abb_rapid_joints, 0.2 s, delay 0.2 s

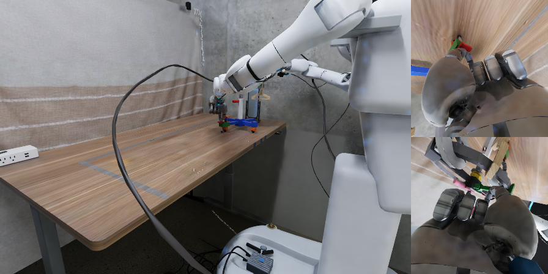R joints -84 -45 47 -107 -19 52 25, 430 -356 294, 50 31 -81, -79 -22 -57, 0, tips -41 -157 227, -41 -161 226, -20 -142 134, 1 -143 131, 21 -149 123. L joints 1 2 72 -62 39 4 -29, 575 -231 70, 0 -1 -100, 86 -51 1, 0, tips -57 161 212, -58 167 214, -32 149 122, -11 151 120, 9 157 112. Camera -16 916 329, 50 -82 -27, -85 -52 0
T_ROB_R: MoveAbsJ [-83.6,-44.5,47.2,-106.9,-19.3,52.4,25.0], vmax, fine, tool0;
T_ROB_R: g_MoveTo 0.0;
T_ROB_R: Set_thumb [-41.0,-157.4,226.9];
T_ROB_R: Set_index [-40.9,-160.6,226.0];
T_ROB_R: Set_middle [-19.9,-142.3,134.2];
T_ROB_R: Set_ring [1.2,-142.9,130.8];
T_ROB_R: Set_little [20.9,-148.7,123.5];
T_ROB_L: MoveAbsJ [0.9,1.9,72.2,-62.5,39.4,4.4,-28.7], vmax, fine, tool0;
T_ROB_L: g_MoveTo 0.0;
T_ROB_L: Set_thumb [-57.1,161.3,212.4];
T_ROB_L: Set_index [-58.4,166.9,213.7];
T_ROB_L: Set_middle [-31.6,148.8,122.2];
T_ROB_L: Set_ring [-10.7,150.6,119.7];
T_ROB_L: Set_little [9.0,156.5,112.4];

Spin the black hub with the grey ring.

T_ROB_R: MoveAbsJ [-82.5,-45.8,46.8,-108.2,-21.6,53.4,25.2], vmax, fine, tool0;
T_ROB_R: Set_thumb [-41.2,-157.2,227.0];
T_ROB_R: Set_index [-40.9,-160.5,226.0];
T_ROB_L: Set_thumb [-57.4,160.8,212.7];
T_ROB_L: Set_index [-58.2,166.5,213.5];
